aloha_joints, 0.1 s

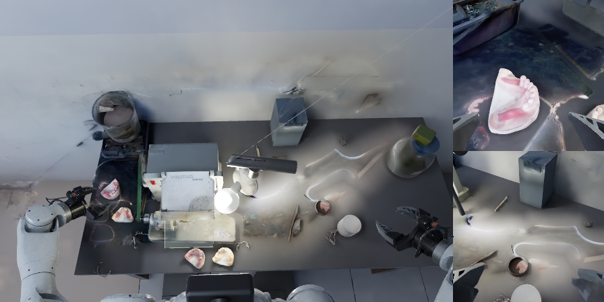R joints -148 -44 169 -101 34 27 78, 260 -504 298, 69 41 -59, 50 -87 -1, 79. L joints 91 -29 -86 -64 -27 5 -58, 423 462 62, 56 -47 -69, -65 -76 -1, 78. Camera 32 -14 1251, 44 -1 -90, -2 -100 0
[1.584, -0.500, -1.510, -1.122, -0.476, 0.088, -1.017, 0.99, -2.579, -0.774, 2.950, -1.760, 0.598, 0.476, 1.354, 1.00]

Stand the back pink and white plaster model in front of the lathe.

[1.505, -0.509, -1.468, -1.076, -0.451, 0.103, -1.029, 1.00, -2.579, -0.774, 2.950, -1.760, 0.598, 0.476, 1.354, 1.00]
